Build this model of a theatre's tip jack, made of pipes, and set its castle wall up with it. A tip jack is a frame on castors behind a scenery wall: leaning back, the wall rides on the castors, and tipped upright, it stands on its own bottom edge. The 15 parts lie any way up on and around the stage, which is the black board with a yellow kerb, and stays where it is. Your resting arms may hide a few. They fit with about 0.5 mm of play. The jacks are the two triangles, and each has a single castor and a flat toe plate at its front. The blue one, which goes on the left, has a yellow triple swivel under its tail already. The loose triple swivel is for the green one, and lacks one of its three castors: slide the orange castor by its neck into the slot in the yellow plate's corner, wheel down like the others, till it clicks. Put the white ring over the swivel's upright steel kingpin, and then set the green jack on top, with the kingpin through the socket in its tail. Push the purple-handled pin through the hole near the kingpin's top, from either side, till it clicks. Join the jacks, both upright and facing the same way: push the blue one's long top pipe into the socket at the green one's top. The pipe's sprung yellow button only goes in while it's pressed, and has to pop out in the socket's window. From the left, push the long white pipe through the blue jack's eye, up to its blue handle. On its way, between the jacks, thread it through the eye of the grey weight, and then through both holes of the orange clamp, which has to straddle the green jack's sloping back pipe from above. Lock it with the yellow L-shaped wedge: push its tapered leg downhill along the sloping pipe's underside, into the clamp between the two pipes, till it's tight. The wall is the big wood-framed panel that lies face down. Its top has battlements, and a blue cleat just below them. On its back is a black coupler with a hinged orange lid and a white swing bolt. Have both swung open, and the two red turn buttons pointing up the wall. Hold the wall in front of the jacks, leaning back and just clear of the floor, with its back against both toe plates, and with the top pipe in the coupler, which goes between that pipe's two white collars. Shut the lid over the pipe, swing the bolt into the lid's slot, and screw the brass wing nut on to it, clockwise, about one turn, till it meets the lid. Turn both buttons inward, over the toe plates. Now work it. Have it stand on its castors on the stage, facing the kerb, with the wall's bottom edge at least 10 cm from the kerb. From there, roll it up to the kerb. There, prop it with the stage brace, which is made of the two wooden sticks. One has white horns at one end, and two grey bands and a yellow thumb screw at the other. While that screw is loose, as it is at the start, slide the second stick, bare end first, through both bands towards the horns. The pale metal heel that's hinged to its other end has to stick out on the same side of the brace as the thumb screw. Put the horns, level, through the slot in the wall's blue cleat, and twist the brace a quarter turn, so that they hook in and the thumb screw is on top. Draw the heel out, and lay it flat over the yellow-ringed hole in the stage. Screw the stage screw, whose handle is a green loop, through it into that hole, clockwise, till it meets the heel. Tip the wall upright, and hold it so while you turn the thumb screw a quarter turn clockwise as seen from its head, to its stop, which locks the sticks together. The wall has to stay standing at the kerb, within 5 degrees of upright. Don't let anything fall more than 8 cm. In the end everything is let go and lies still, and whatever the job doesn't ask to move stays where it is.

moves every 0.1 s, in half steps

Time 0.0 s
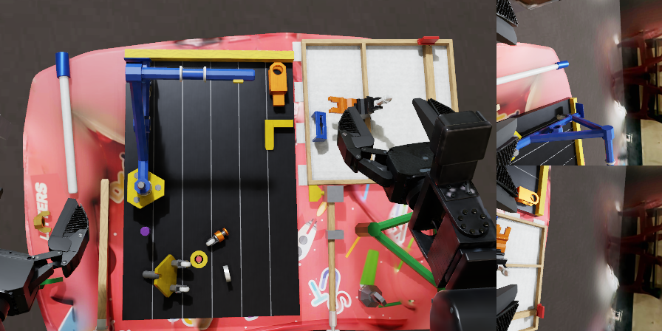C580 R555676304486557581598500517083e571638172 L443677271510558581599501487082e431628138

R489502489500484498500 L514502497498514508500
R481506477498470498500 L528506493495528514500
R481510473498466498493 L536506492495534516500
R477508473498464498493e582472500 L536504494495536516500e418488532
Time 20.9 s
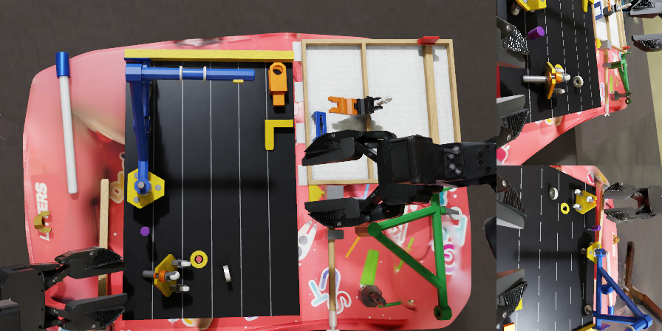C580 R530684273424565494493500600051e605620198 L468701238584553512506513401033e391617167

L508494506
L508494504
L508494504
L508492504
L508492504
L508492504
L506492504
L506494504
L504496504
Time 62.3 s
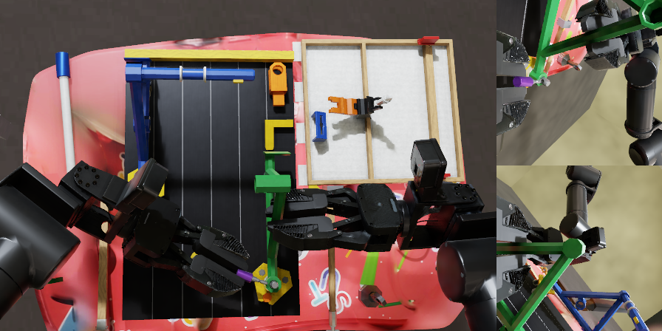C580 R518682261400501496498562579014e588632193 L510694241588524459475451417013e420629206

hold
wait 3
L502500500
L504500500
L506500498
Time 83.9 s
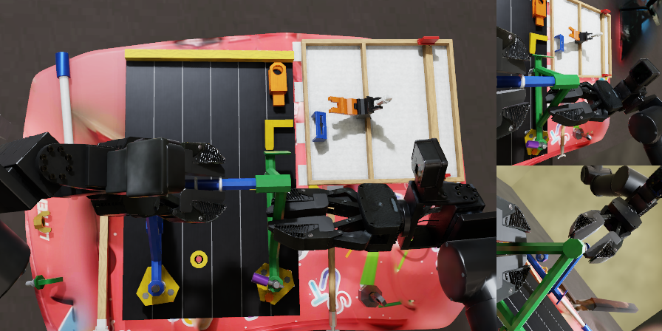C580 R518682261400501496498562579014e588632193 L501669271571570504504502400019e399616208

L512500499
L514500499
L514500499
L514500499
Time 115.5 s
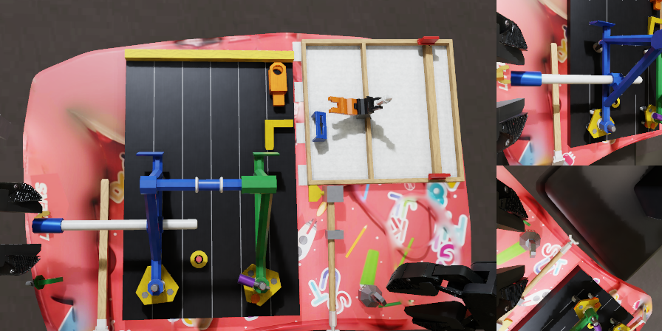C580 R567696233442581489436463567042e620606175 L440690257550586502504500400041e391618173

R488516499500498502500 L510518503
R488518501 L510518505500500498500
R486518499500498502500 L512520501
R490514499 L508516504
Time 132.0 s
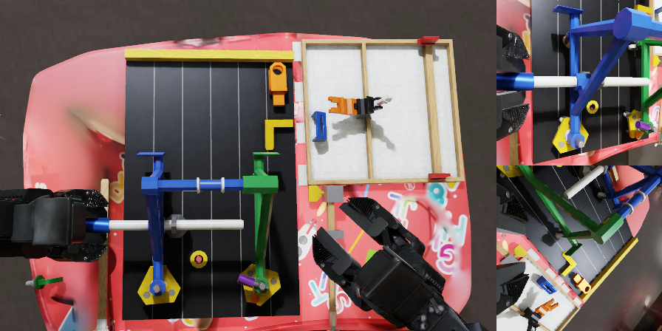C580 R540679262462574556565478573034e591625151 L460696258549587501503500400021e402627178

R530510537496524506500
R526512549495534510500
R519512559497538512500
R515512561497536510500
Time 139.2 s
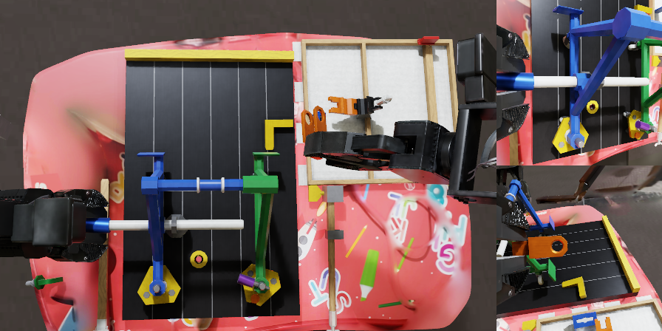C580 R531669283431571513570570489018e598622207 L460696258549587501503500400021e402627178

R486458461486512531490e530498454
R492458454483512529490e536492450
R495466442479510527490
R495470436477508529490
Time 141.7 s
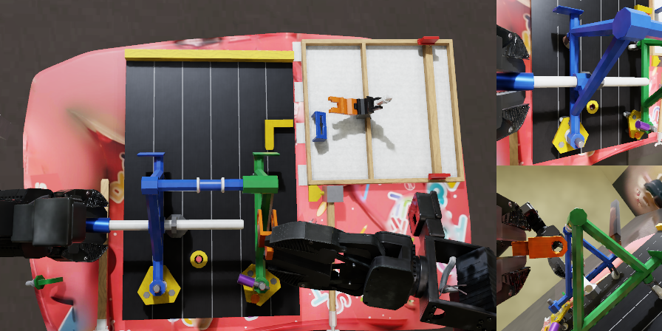C580 R515665251403518517503578437018e598627175 L460696258549587501503500400021e402627178

R502512498496498502490
R504516498494498500490
R504514498494496500490
R502508498
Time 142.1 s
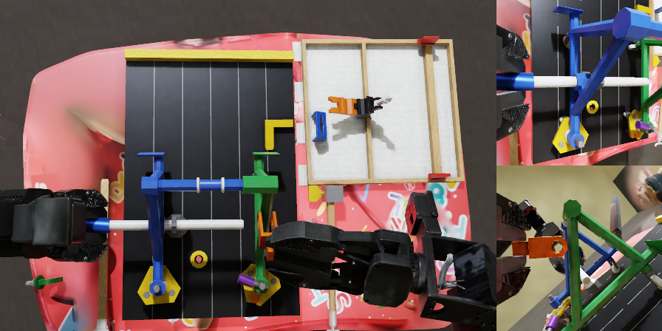C580 R516667251403518515504575434018e598628178 L460696258549587501503500400021e402627178

hold
hold
hold
R500502498
R500506500
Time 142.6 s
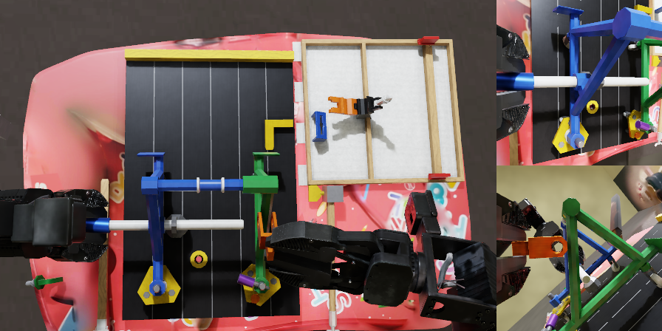C580 R516668251403518514504575434018e598628178 L460696258549587501503500400021e402627178

R500510500
R500508500
R500508500
R498508500
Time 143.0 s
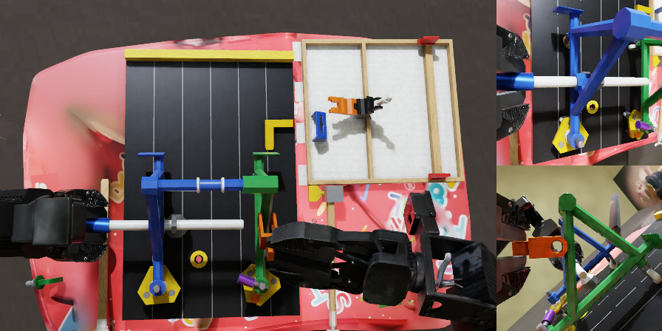C580 R516670251403518514504575434018e597628179 L460696258549587501503500400021e402627178

R498508500
R498508500
R500508500
R500508500
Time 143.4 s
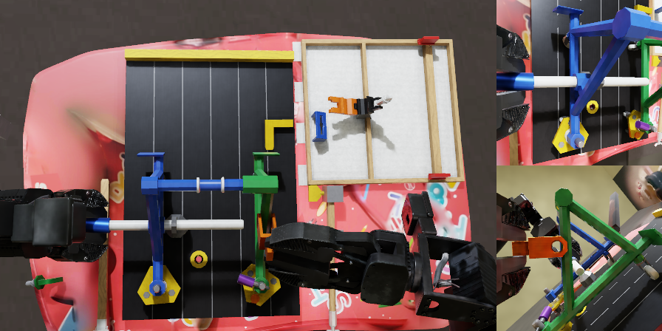C580 R516672251403518514504575434018e597629180 L460696258549587501503500400021e402627178

R498508500
R498508502e504496508
R498504502e508496506
R500504500
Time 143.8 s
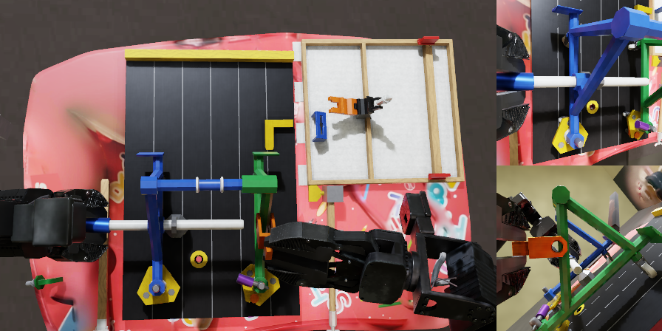C580 R516673251403517514504575434018e597629181 L460696258549587501503500400021e402627178

hold
hold
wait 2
R500512500 L504500500
R500522500 L508500502
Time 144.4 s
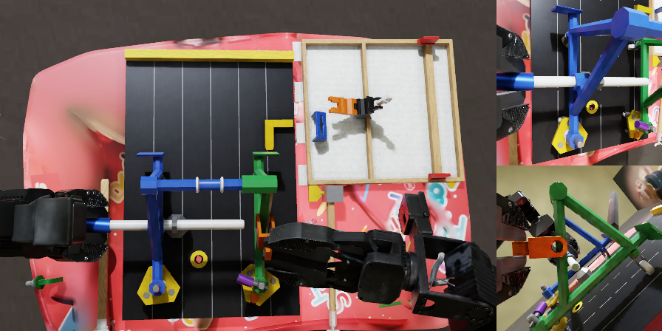C580 R516675251403518514504575434018e596629182 L461696258549587501503500400021e402627178

R500526500 L510498501
R500526502 L508498502
R500524504 L506498502
R500518504
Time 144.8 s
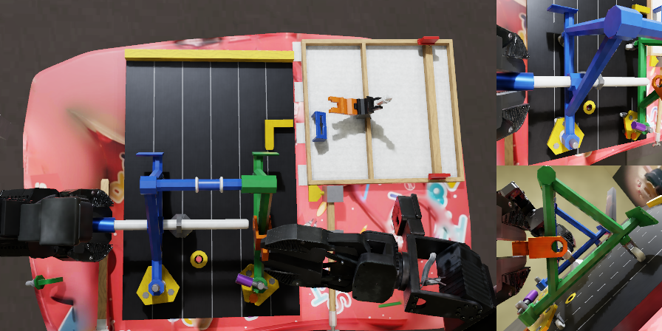C580 R516680251403518514505575434018e593630185 L462696258549587501503499400021e403627178

R500514504502502502490e505496512
R500508504e510494509
R502510500
R500512498
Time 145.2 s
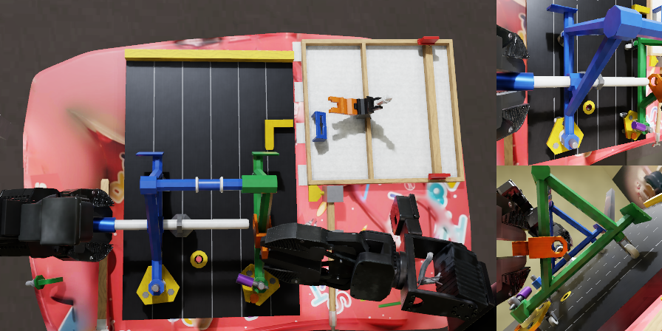C580 R516683251403517514504576435018e593630188 L462696258549587501503499400021e403627179

R498512500
R500512502
R500506504e508494506
Re512494501
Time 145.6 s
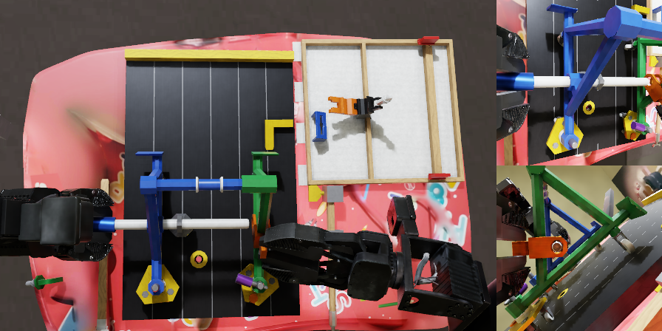C580 R516685251403517515503576435018e593630190 L462696258549587501503500400021e403627179

hold
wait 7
L502500500
L506500500
L510500500
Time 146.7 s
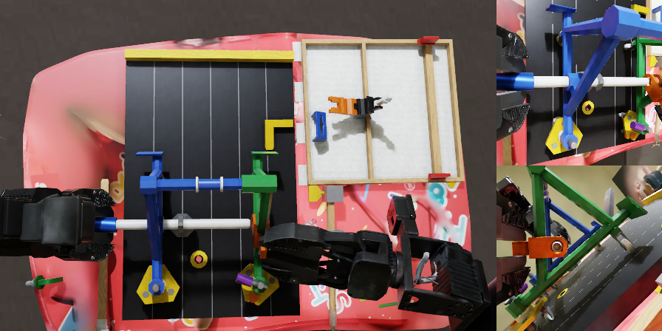C580 R516685251403517515503576435018e593630190 L463696258549587501503499400021e403628179

L510500500
L510500501
L508500502
L508500500
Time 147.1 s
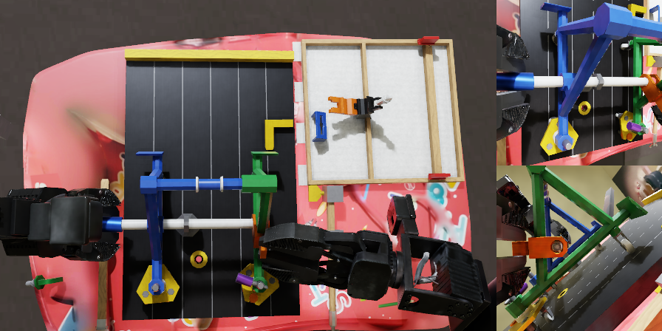C580 R516684251403517515503576435018e593630190 L464696258549587501503499400021e404628179

L508500500
L510500500
L510500500
L510500500
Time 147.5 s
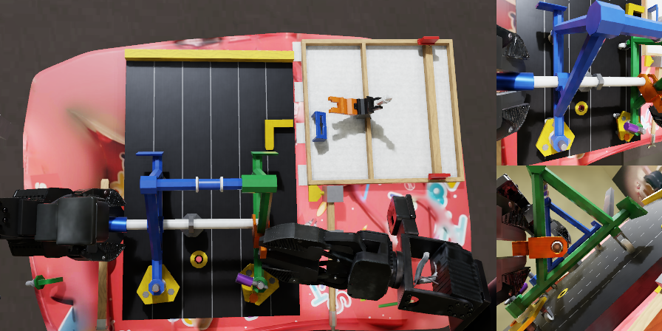C580 R516685251403517515503576435018e593630190 L466696258549587501503500400021e405629179

L510500500
L510500500
L510500501
L510500501
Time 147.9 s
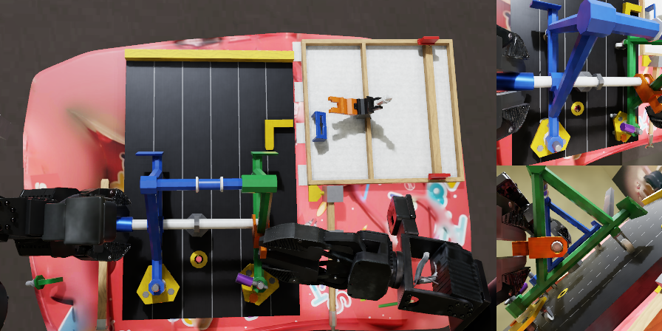C580 R516685251403517515503576435018e593630190 L468696259549587501503500400021e406629180

L508502500
L508502500
L508502500
L506500500
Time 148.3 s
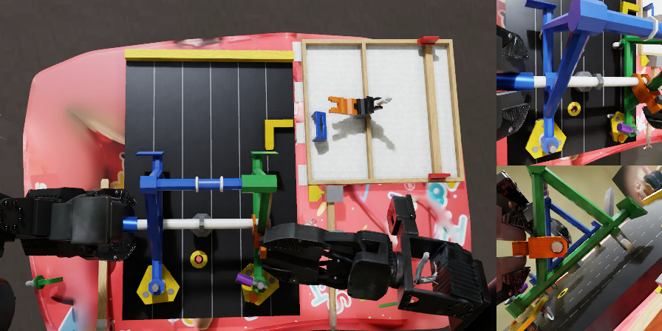C580 R516685251403517515503576435018e593630190 L470696259549587501503500400021e407630180

hold
hold
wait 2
L504502500
L508502500
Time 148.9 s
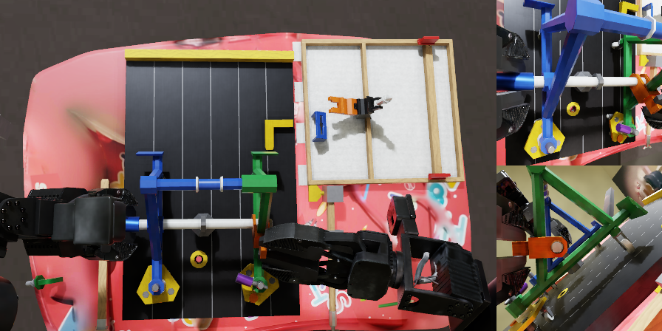C580 R516685251403517515503576435018e593630190 L471696259549587501503500400021e407630181

L508500500
L508500500
L510502500
L510502500
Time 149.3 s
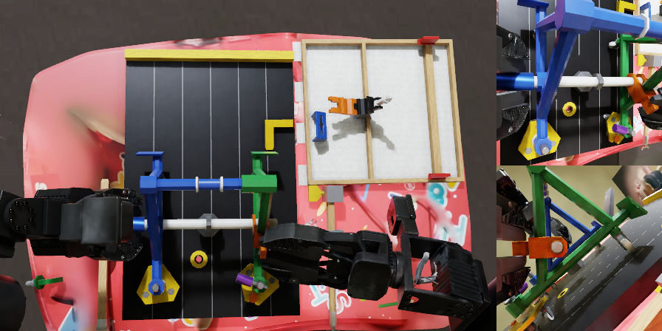C580 R516685251403517514503576435018e593630190 L472696259549587501503500400021e408631181

L508502500
L508500500
L506500500
L504500500
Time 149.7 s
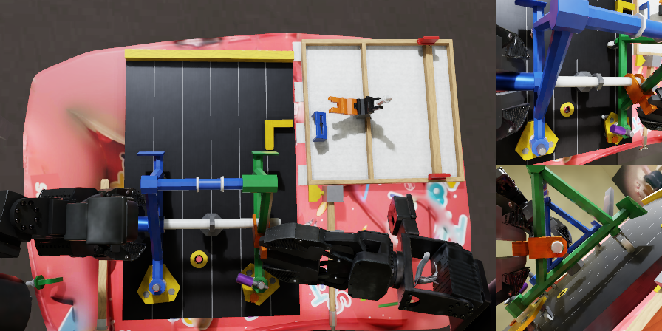C580 R516685251403517515504576435018e593630190 L473696259549587501503500400021e409631181

hold
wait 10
R500498498500500500514 L500500500
R500498498500500500511 L496500500
R530498502496504494509 L496500500
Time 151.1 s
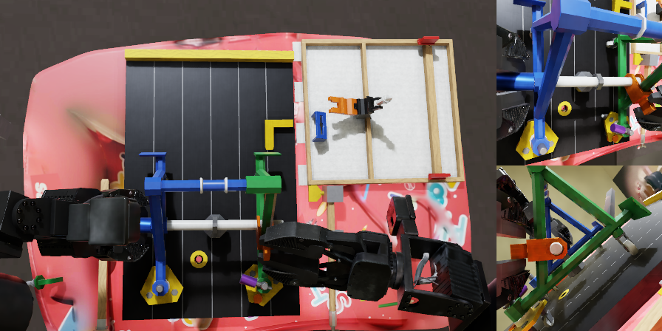C580 R516684251403517515503575434027e594629189 L474696258550587501502499400021e409631181

R562496507491506488500 L490500502
R554502501493504488500e548470490 L490500502
R531506520489506485500e544470490 L490500502
R524510541481510477500 L490500502
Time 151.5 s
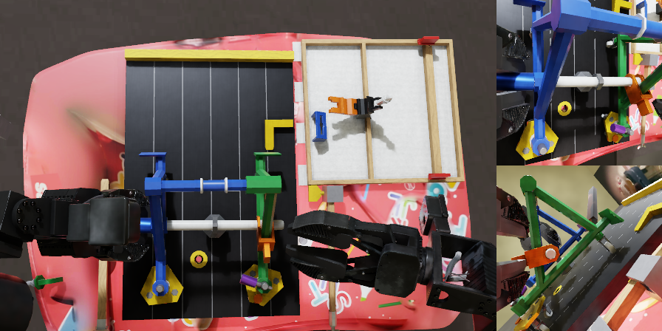C580 R526684256406528519506569428028e603624186 L474696258550587501502499400021e409631181

R523510551481512473500 L490500502
R517508551481512473500 L492500502
R513504555481512475500 L494500502
R513504557481512475500
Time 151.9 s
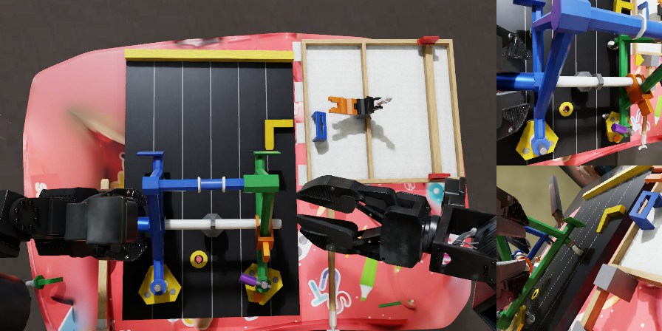C580 R529686267415548522510555417028e608620185 L474696259549587501503499400021e409631181

R513502561481514475500e492508504
R515500563483514475500e480516509
R513498567483516477505
R517500569483514475505
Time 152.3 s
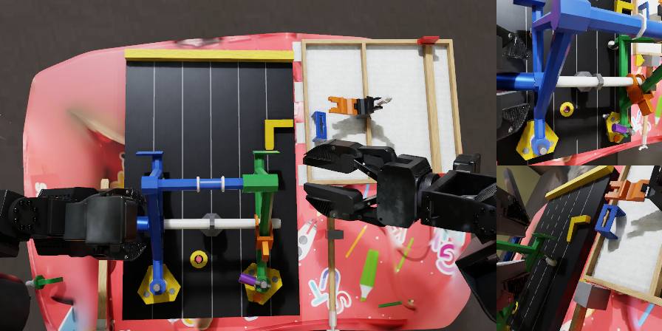C580 R532688280428566521510540409031e604623189 L473696259549587501503500400021e409631181

R513500565483514475500
R511502564481514475500e454524548
R509504560483512477500e447524553
R509504558487514483500
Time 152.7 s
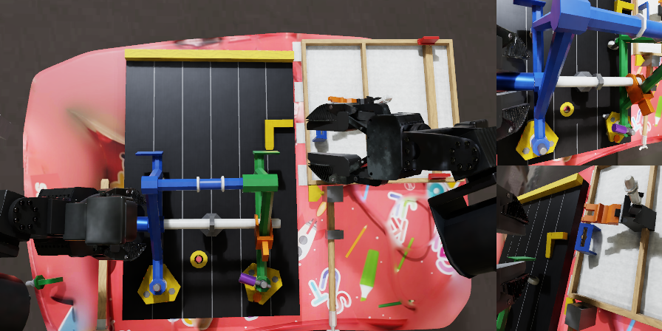C580 R534690292443580517507526404033e596626199 L473696259549587501503500400021e409631181

R514508543489510485500
R505516524491506488500
R503520516494504492500
R502522510494504494500
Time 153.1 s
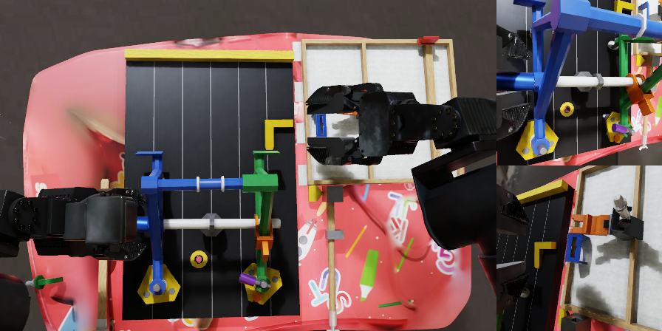C580 R534692297449585515505520402033e592626205 L473696259549587501503500400021e409631181

R506518510496504494500
R506516508496502494500
R504516506496502496500
R504514508498504496500
